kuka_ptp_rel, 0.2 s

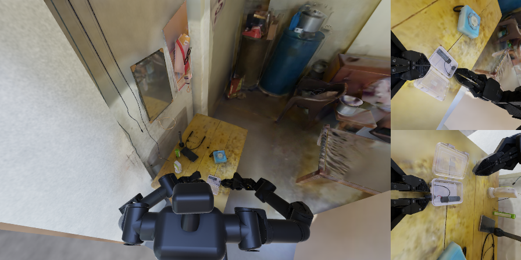R joints -10 -71 48 -100 -34 -3 35, 362 -215 17, 23 73 -64, 95 -30 0, 14. L joints -15 31 -48 -131 15 66 -21, 331 -63 72, 26 -68 -69, -94 -35 0, 0. Camera -79 -29 1221, 62 4 -78, 4 -100 -1

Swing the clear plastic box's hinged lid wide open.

R: GRIP(0.0)
L: PTP_REL {A1 5.14, A2 0.84, A3 5.38, A4 -4.35, A5 1.33, A6 -1.24, A7 2.23}
